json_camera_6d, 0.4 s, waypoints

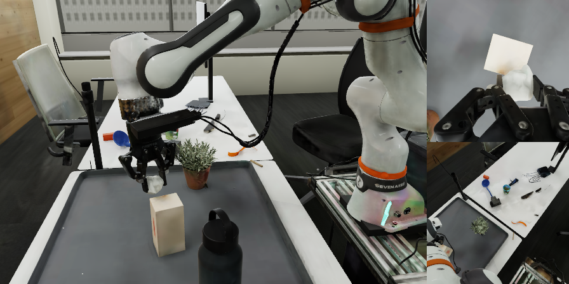R -142 102 813, 13 95 28, -79 27 -55, 45. Camera 593, 0 -92 -40
{"arm": {"position": [-0.142, 0.102, 0.813], "rotation": [0.599, 0.152, -0.787, -0.791, 0.266, -0.551], "gripper": 0.045}}

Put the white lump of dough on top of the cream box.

{"arm": {"position": [-0.112, 0.112, 0.791], "rotation": [0.592, 0.162, -0.789, -0.799, 0.246, -0.549], "gripper": 0.004}}
